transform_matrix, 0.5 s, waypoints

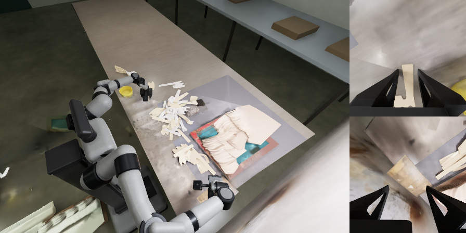R 382 -412 138, -1 0 -100, 63 78 0, 89. L 420 489 13, -1 4 -100, -89 46 3, 44. Camera 108 -475 1046, 32 52 -80, 86 -52 1
right matrix: -0.775 0.632 -0.008 0.382 0.632 0.775 0.004 -0.412 0.009 -0.002 -1.000 0.138; gripper: 0.089
left matrix: -0.464 -0.886 -0.008 0.420 -0.885 0.463 0.044 0.489 -0.036 0.027 -0.999 0.013; gripper: 0.044

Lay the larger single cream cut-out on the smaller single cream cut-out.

right matrix: -0.774 0.633 -0.009 0.382 0.633 0.774 0.003 -0.412 0.008 -0.003 -1.000 0.138
left matrix: -0.464 -0.886 0.004 0.425 -0.885 0.464 0.038 0.485 -0.036 0.014 -0.999 0.010; gripper: 0.032
